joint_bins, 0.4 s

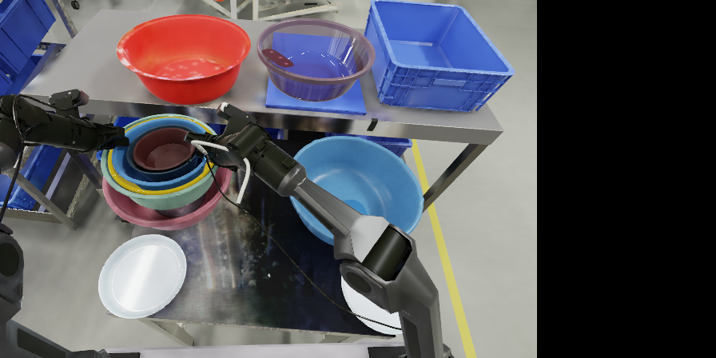R joints 47 124 -124 -12 53 64, 425 106 207, 57 39 -72, 6 86 51, 38. L joints 17 100 -90 -30 59 26, 447 342 212, 54 -26 -80, 6 96 -28, 40. Camera -14 8 701, 60 -4 -80, -1 -100 4

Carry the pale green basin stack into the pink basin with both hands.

128 128 129 129 128 128 0 127 127 129 128 127 129 0
